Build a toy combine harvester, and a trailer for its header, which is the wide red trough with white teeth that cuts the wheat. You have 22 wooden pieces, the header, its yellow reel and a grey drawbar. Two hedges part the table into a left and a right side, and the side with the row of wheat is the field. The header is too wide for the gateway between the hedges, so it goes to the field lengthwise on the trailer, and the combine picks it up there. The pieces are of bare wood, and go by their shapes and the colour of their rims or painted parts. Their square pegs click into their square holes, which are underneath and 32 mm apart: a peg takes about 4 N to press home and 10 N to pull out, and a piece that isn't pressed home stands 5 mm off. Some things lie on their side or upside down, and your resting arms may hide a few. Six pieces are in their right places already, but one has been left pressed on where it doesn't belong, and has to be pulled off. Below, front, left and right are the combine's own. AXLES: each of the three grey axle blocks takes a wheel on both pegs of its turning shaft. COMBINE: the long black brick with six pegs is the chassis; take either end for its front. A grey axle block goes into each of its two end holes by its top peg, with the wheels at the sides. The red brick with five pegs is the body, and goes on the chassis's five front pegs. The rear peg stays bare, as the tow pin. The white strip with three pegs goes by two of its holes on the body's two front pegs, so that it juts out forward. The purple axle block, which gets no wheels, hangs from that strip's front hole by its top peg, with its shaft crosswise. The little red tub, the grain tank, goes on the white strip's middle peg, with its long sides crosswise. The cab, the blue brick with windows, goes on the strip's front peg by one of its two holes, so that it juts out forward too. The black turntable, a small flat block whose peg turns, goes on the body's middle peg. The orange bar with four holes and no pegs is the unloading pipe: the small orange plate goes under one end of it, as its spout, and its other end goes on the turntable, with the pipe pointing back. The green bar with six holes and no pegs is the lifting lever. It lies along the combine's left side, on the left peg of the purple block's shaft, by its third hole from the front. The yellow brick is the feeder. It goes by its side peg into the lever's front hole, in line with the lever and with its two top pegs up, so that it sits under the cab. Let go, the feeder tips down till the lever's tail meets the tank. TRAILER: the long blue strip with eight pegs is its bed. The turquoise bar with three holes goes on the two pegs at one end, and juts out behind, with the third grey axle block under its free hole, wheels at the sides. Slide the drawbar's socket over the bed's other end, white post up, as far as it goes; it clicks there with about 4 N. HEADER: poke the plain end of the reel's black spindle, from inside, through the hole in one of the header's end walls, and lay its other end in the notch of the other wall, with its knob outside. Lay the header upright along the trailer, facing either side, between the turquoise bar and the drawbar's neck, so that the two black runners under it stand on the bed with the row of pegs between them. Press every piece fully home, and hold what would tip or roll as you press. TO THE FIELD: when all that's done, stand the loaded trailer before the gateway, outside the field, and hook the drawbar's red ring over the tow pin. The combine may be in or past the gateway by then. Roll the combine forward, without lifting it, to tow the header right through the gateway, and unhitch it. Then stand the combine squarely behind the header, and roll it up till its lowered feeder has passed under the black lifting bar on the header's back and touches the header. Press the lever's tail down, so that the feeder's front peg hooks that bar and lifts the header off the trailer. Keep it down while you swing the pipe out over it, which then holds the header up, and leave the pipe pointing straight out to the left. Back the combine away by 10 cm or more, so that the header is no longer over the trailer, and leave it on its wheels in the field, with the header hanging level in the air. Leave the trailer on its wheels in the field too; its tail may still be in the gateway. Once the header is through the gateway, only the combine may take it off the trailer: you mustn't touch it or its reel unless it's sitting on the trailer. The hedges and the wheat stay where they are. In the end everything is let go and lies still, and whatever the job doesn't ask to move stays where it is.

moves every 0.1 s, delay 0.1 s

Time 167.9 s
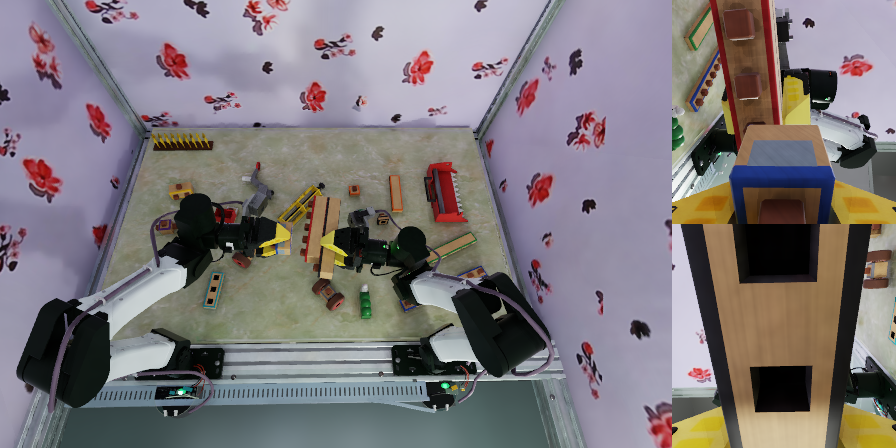C561 R493675336401494509493600495031 L477669336600507498507400497031

R497494496503498502490 L497508490495505502490
R498494498503499502490 L497508493495504502490
R498494498503499502490 L497508495495503501490
R498494498503499502490 L497508495495502501490
